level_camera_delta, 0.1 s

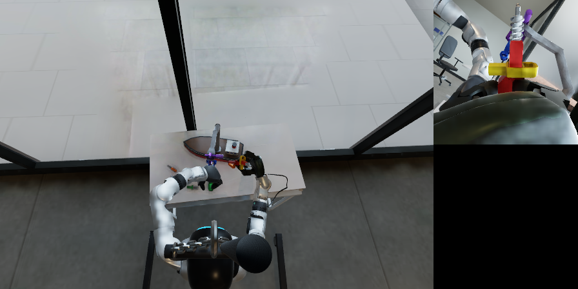R 99 865 317, -93 -35 -10, 12 -55 83, 16, tips -28 74 131, -23 91 128, -57 44 58. L -28 1008 245, -16 85 -50, 94 29 20, 32, tips 24 57 122, 24 93 126, 50 34 46. Camera 1100, 1 91 42, 100 -1 0

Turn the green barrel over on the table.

R496494495512518491484t500500500i500500500 L511512510515517492507t500500500i500499500
